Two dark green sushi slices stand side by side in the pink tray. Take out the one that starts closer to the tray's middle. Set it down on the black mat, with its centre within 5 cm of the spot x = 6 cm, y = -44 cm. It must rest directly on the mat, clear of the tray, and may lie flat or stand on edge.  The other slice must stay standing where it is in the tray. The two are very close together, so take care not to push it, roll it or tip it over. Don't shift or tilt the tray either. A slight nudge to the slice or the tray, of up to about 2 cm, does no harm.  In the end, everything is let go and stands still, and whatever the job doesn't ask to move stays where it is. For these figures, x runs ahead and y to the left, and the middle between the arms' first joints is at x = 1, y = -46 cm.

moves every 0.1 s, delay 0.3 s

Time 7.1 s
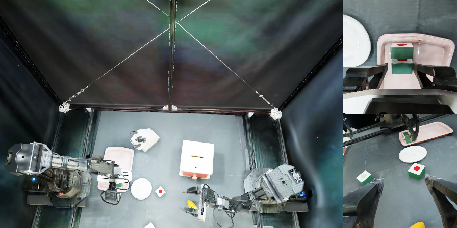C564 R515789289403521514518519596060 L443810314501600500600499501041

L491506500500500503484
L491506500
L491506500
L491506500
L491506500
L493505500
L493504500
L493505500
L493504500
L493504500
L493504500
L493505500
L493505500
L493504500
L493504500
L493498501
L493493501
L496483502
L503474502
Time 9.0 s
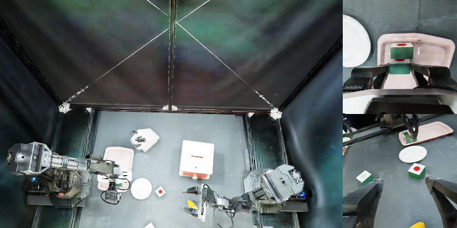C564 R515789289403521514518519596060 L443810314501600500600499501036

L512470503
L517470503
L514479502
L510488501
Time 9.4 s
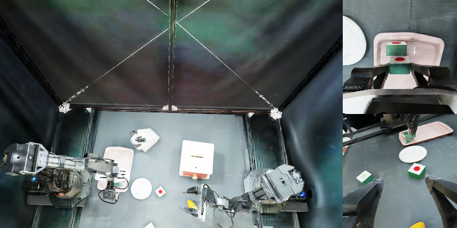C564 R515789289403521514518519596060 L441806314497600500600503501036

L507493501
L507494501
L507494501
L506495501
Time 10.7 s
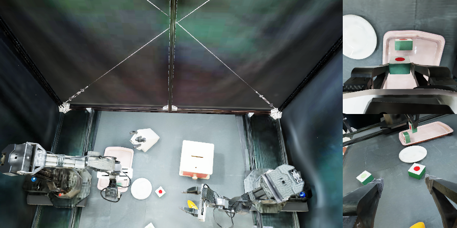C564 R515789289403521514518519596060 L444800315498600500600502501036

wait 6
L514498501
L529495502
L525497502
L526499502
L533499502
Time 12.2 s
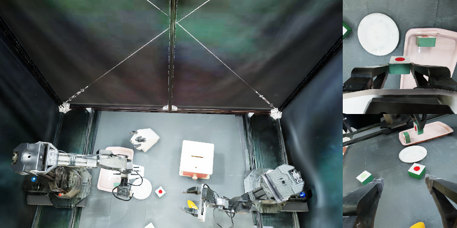C564 R515789289403521514518519596060 L459797316499600500600501501036

L539505500
L540507500
L539508500
L530515499
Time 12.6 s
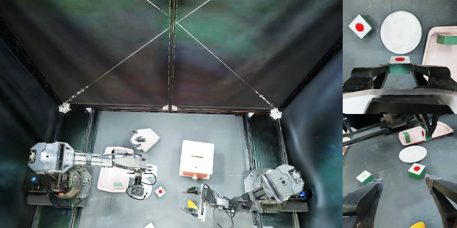C564 R515789289403521514518519596060 L473798317499600500600501501036

L520519499
L514520499
L512516498
L509512498
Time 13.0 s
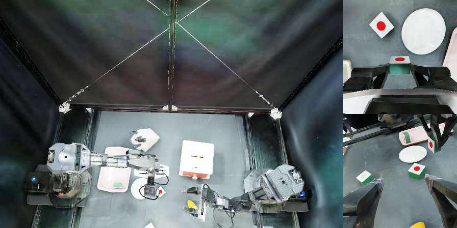C564 R515789289403521514518519596060 L484802318498600500600502501036

L506510498
L504508498
L503508498
L502507498
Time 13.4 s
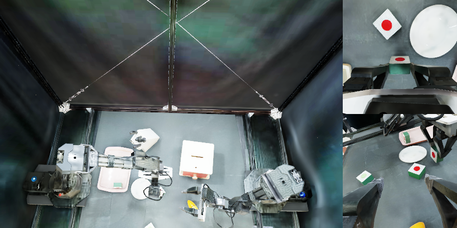C564 R515789289403521514518519596060 L487808318498600500600502501036

L502508498
L501508498
L500507498
L500506498
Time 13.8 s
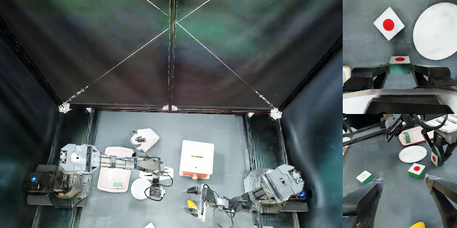C564 R515789289403521514518519596060 L488811318498600500600502501036

L500506498
L500506498
L500506498
L500506498
L500506498
L500506498
L500506498
L500506498
L500506498
L500506498
L500506498
L500508498
L500509498
L500509498500501500524
L500509498500501500524
L499506498500500500517
L497503498
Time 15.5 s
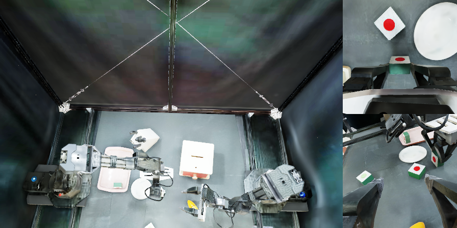C564 R515789289403521514518519596060 L489811318499600500600501501039

L497502498
L497502498
L496503497
L496492497
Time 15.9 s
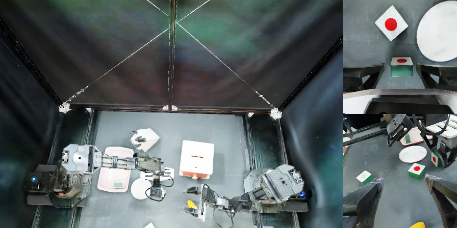C564 R515789289403521514518519596060 L490813318500600500600500501059

L496482498
L497468498
L502455499
L504447499
L504444499
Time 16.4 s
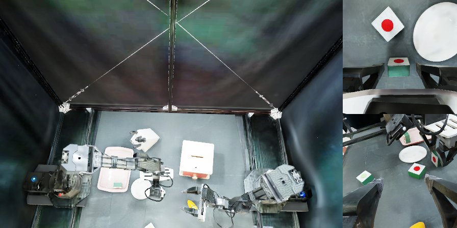C564 R515789289403521514518519596060 L488811318497600500600503501059

L504460499
L503477499
L504487499
L503490498
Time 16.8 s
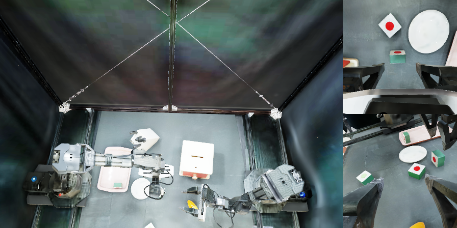C564 R515789289403521514518519596060 L488797318496600500600504501059

L503493499
L502494499
L502494499
L502494499
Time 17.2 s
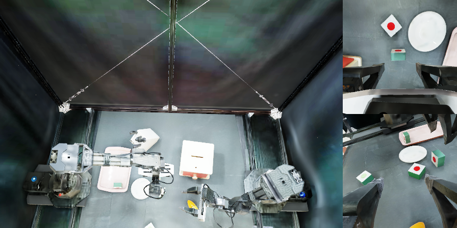C564 R515789289403521514518519596060 L488794318497600500600503501059

L502494499
L502494499
L502494499
L502496499
L501498500
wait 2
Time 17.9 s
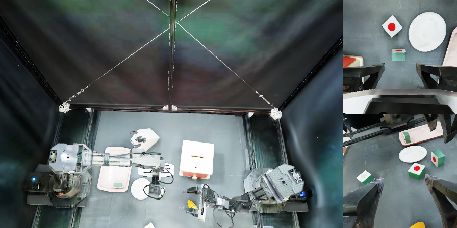C564 R515789289403521514518519596060 L489793318498600500600502501059

hold
hold
hold
hold
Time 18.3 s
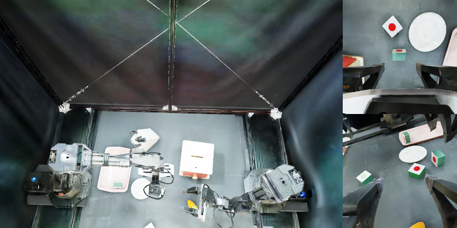C564 R515789289403521514518519596060 L489793318498600500600502501059

hold
hold
hold
hold
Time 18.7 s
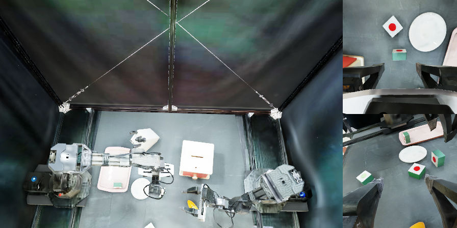C564 R515789289403521514518519596060 L489793318498600500600502501059

hold
hold
hold
hold
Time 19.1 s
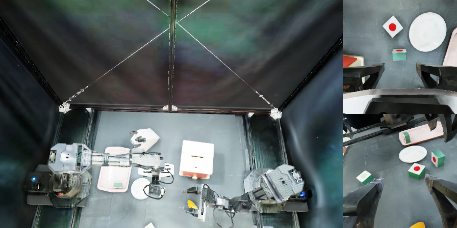C564 R515789289403521514518519596060 L489793318499600500600501501059

done
